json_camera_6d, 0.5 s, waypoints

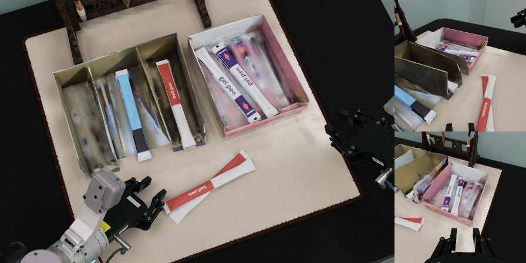R 230 -13 933, -61 -45 65, 72 -66 22, 28. L -75 98 974, 58 -44 69, 76 60 -26, 28. Camera 1000, 0 -33 -95
{"right": {"position": [0.230, -0.013, 0.933], "rotation": [-0.329, -0.602, -0.728, 0.720, -0.659, 0.220], "gripper": 0.028}, "left": {"position": [-0.075, 0.098, 0.974], "rotation": [0.294, -0.674, -0.678, 0.758, 0.596, -0.264], "gripper": 0.028}}

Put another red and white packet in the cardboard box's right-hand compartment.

{"right": {"position": [0.230, -0.013, 0.933], "rotation": [-0.330, -0.601, -0.728, 0.719, -0.659, 0.219], "gripper": 0.028}, "left": {"position": [-0.072, 0.127, 0.963], "rotation": [0.420, -0.537, -0.731, 0.447, 0.824, -0.348], "gripper": 0.028}}
